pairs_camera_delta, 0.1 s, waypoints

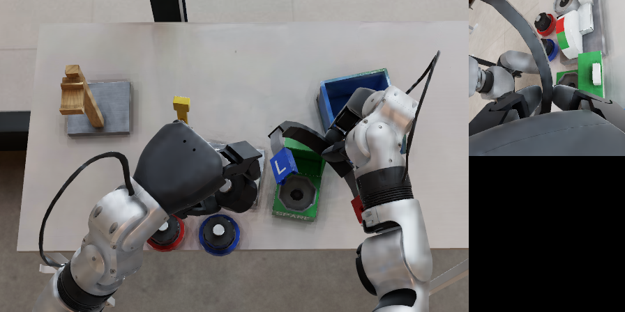R 133 -3 948, -66 61 43, 8 -52 85, 9, tips -23 79 126, -23 96 123, -56 47 56. L -2 38 773, 50 24 83, 72 -65 -25, 43, tips 13 52 126, 12 103 132, 44 34 51. Camera 1029, 0 -34 -94

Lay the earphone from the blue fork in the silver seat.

R: position x=+0 y=+0 z=+0 rotation rx=-0.1 ry=+0.0 rz=+0.4 grip=-9 thumb thumb_x=+0 thumb_y=+0 thumb_z=+0 index index_x=+0 index_y=+0 index_z=+0 | L: position x=-38 y=-17 z=+81 rotation rx=+1.1 ry=-14.6 rz=+1.3 grip=-19 index index_x=+0 index_y=+0 index_z=+0
